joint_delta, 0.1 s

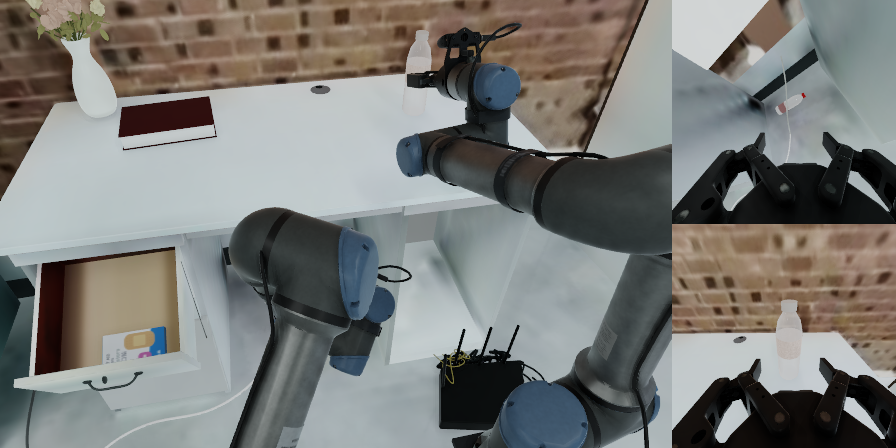R joints -80 -96 -105 1 82 3, 715 -346 134, 94 3 -34, 2 -100 -1, 88. L joints -127 -141 -110 15 127 0, 538 -66 -381, 71 22 -67, -23 -83 -51, 87. Camera -272 73 603, 73 -14 -66, -19 -98 0

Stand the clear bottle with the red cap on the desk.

L537423628418471631501
